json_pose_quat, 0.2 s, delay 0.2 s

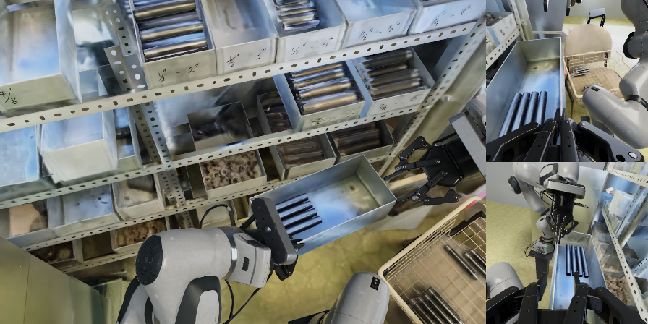R 200 -394 465, -2 86 -51, 98 12 16, 45. L 167 -190 375, 7 -76 -65, -99 -10 1, 4. Camera -39 -18 1182, 46 -12 -88, -26 -97 0
{"right": {"position": [0.200, -0.394, 0.465], "rotation": [0.321, -0.547, -0.675, -0.376], "gripper": 0.045}, "left": {"position": [0.167, -0.190, 0.375], "rotation": [0.286, 0.675, -0.607, 0.308], "gripper": 0.004}}

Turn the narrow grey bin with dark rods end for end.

{"right": {"position": [0.166, -0.462, 0.495], "rotation": [0.327, -0.563, -0.686, -0.324]}, "left": {"position": [0.178, -0.157, 0.410], "rotation": [0.245, 0.718, -0.527, 0.383], "gripper": 0.000}}
